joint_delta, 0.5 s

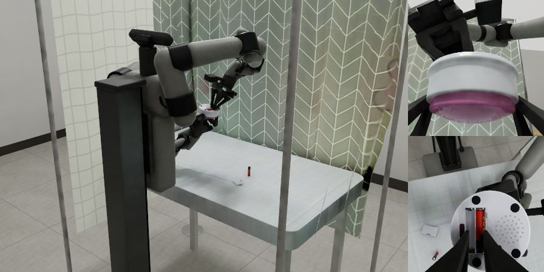R joints -99 32 -97 -81 38 -50 -80, 323 -15 305, -48 24 -84, 26 96 13, 15. L joints -5 43 -53 -106 75 -48 -79, 317 3 268, -4 -65 76, -100 8 2, 79. Camera -1063 -1126 824, 72 60 -34, 64 -77 0

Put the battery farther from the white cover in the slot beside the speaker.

R488501504501520497483491 L496500503499505503503488
